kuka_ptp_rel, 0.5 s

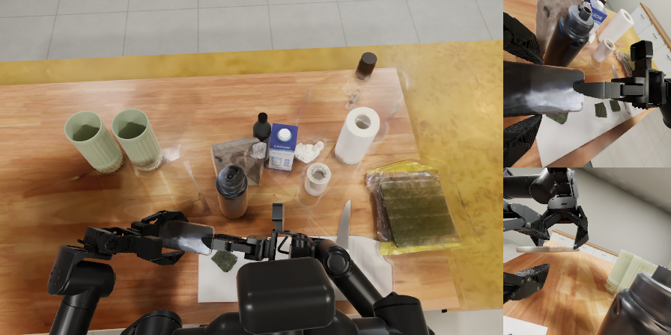R joints 0 -21 30 -126 -92 43 -14, 287 158 202, 25 96 -14, 36 -23 -91, 43. L joints 30 49 30 -138 4 3 -78, 301 209 191, 19 -67 -71, -90 18 -40, 80. Camera 8 52 1235, 43 -3 -90, -6 -100 0

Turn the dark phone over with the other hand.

R: PTP_REL {A1 -0.38, A2 -0.07, A3 0.01, A4 0.24, A5 -0.27, A6 0.26, A7 0.06}
R: GRIP(0.0)
L: GRIP(66.3)
